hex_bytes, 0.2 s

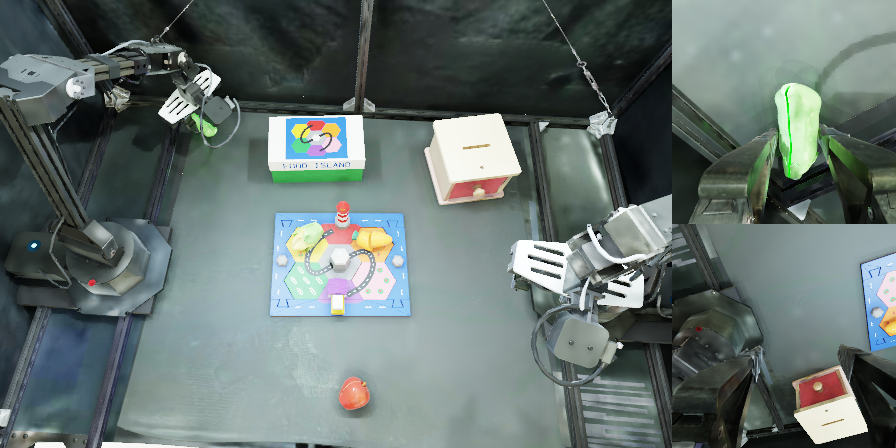R 296 609 174, 0 100 0, -95 0 30, 59. L -311 868 651, 0 100 0, -60 0 -80, 31. Camera 890, 1 91 41, 100 -1 0

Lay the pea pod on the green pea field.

80080080080080080000080B8096E67F080381589B
